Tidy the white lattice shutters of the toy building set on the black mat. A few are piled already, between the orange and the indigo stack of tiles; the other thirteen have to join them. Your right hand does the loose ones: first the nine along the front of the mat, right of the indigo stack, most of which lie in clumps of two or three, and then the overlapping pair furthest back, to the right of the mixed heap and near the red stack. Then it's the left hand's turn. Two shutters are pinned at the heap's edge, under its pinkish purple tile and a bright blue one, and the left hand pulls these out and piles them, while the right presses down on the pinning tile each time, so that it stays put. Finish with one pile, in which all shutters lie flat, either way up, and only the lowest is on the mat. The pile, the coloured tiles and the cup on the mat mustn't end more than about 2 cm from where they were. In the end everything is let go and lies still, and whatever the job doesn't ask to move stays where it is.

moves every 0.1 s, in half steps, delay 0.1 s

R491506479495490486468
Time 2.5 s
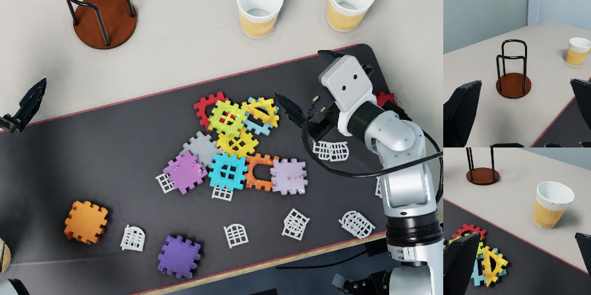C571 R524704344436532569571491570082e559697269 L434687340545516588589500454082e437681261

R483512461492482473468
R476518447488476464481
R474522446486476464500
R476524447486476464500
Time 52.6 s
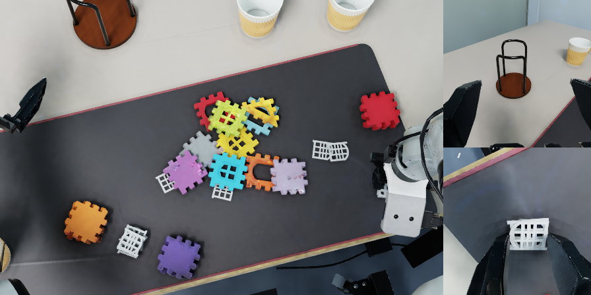C571 R561733312499600501401499515030e565663278 L434687340545516588589500454082e437681261

R508504494497502497495
R508504494499502498495
R510496494499502498506
R508488494
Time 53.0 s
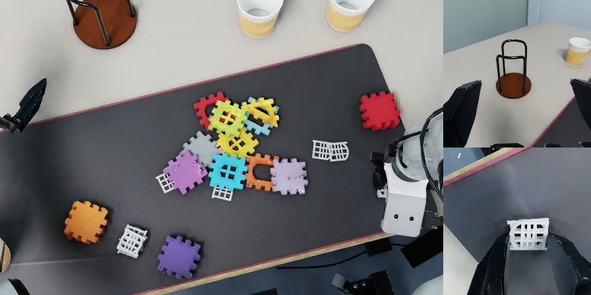C571 R562733312500600501401500515030e565663278 L434687340545516588589500454082e437681261

R505468495
R496448499
R492458500
R493480496
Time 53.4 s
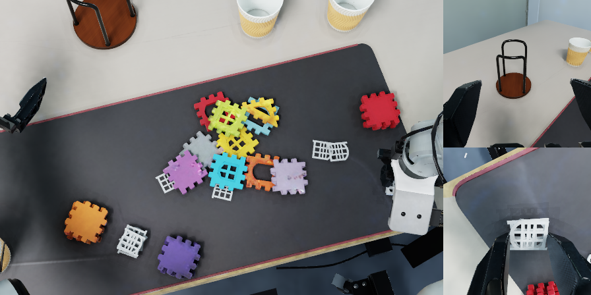C571 R563728312502600500401502516030e566661277 L434687340545516588589500454082e437681261

R493494496
R494494501
R494494501
R495494503
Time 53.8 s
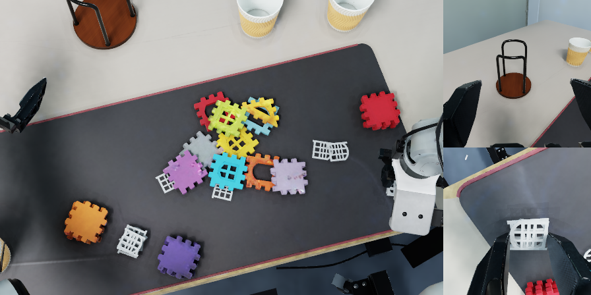C571 R563727311502600499401502516030e566660277 L434687340545516588589500454082e437681261

R496496501
hold
hold
hold
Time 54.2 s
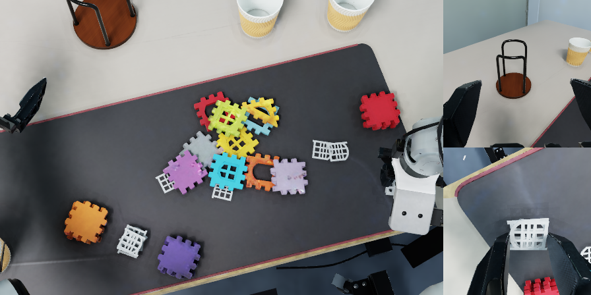C571 R562726311500600500401501516030e566660277 L434687340545516588589500454082e437681261

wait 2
R480496497
R461492493
R435488488500504502500
R422488483
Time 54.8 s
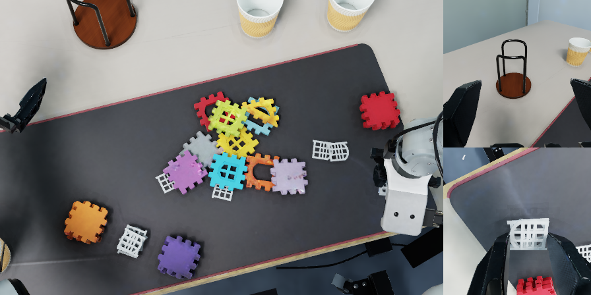C571 R559725311501600500401501516030e567659276 L434687340545516588589500454082e437681261

R420490483500506502500
R420492481500506502500
R418494482500506502500
R412496481498506501500
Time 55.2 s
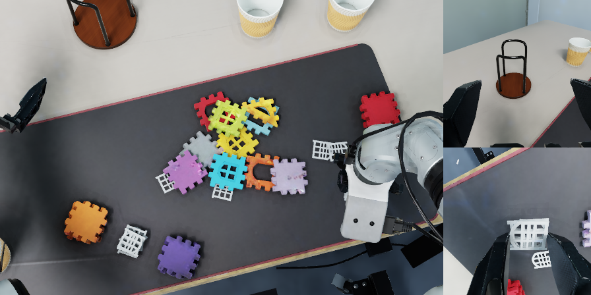C571 R544723307501600500402501519030e566657277 L434687340545516588589500454082e437681261

R433496486
R435496488500506502500
R427494488
R413494487503504503500
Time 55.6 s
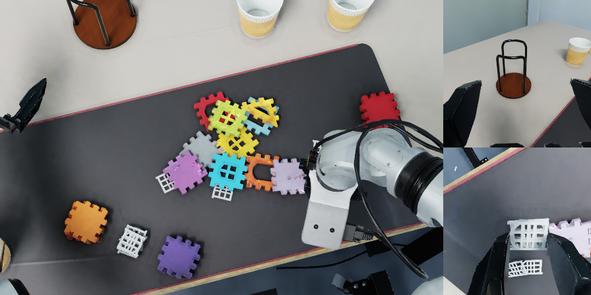C571 R534723305502600499402502522030e563657279 L434687340545516588589500454082e437681261

R434494490503504503500
R434494490501506502500e472514520
R427492488501506502500e463516524
R413492487501506502500
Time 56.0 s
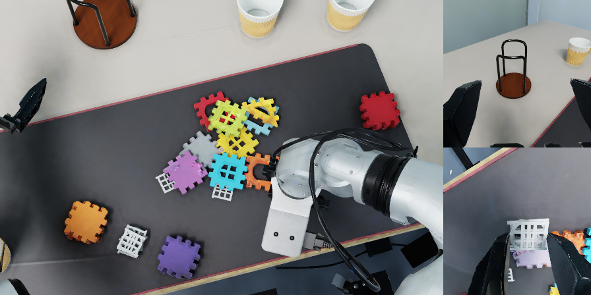C571 R520723302502600499403502524030e557659284 L434687340545516588589500454082e437681261

R436492493503506503500
R436492493503506503500
R426492490503506503500
R415492487501504504500
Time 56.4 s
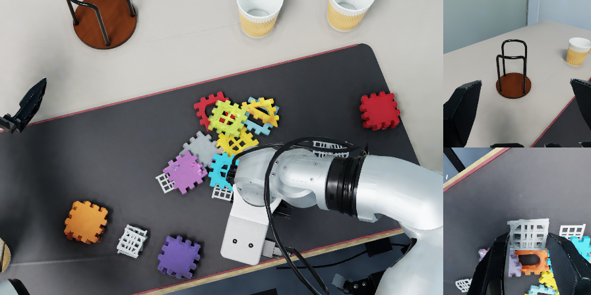C571 R510723300502600499403502526030e549660287 L434687340545516588589500454082e437681261

R418490490501508502500
R417488492503508503500
R427488495503508505500
R429490495503508505500
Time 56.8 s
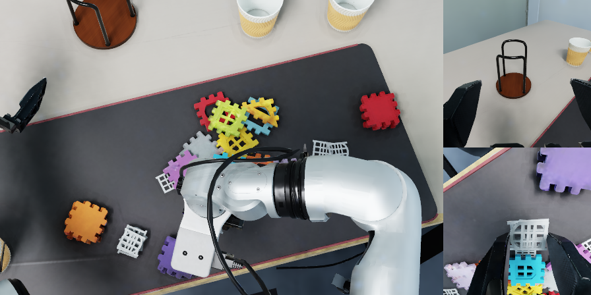C571 R494723296502600499404502528030e535662290 L434687340545516588589500454082e437681261

R422490491501508504500
R436490493501506504500
R439488498501508504500
R435488495503506503500
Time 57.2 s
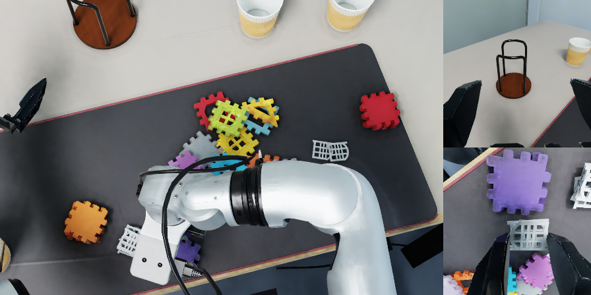C571 R484723295503600499405503532030e525663289 L434687340545516588589500454082e437681261

R446490495
R455490499501504504500
R453492497
R454492493
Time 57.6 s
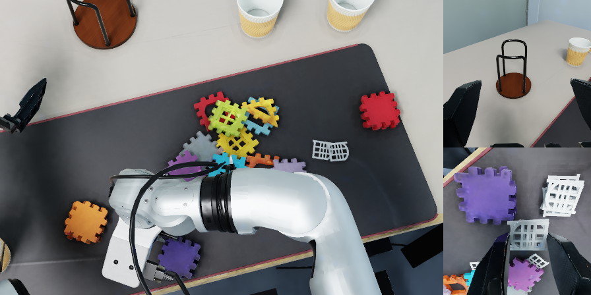C571 R474723293502600500405502532030e518664287 L434687340545516588589500454082e437681261

R465498500
R471504499e473496485
R472508497e473498485
R484512500
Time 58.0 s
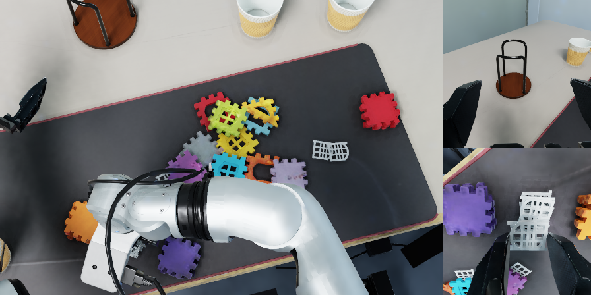C571 R469723292502600500405502532030e513665284 L434687340545516588589500454082e437681261

R489514502
R494514501
R494514499
R496514501
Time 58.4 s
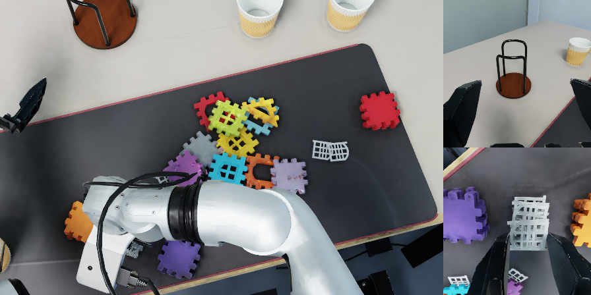C571 R469726292501600499406501533030e511666283 L434687340545516588589500454082e437681261

R496514501
R496510501502498500514
R496504499502498500511
R496500501502498500506
